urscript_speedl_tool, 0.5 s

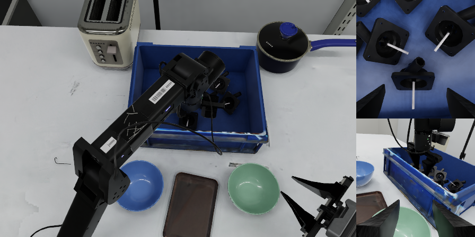R 238 601 134, -72 17 67, 65 -17 74, 39. L 31 692 367, 3 98 21, 99 0 -15, 64. Camera 776, 0 90 44, 100 0 0

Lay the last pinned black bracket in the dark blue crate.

speedl(in_tool([0.000, 0.000, 0.000, 0.00, 0.00, 0.00]), a=5) # right
rq_move(138) # right
speedl(in_tool([0.031, 0.023, -0.186, 0.03, 0.54, -0.04]), a=5) # left
rq_move(68) # left
